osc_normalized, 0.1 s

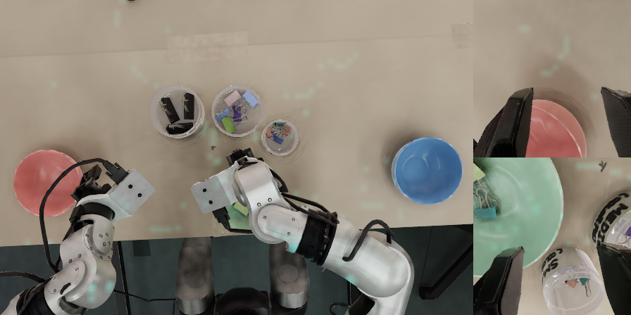R 303 -13 102, 5 7 -100, 92 37 8, 46. L 295 227 111, 47 15 -87, -74 -48 -48, 44. Camera 338 -4 722, -2 1 -100, -3 -100 -1

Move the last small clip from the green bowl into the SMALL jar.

[-0.057, -0.011, -0.024, -0.040, 0.051, 0.007, -0.14, 0.000, 0.000, 0.000, 0.000, 0.000, 0.000, -0.10]
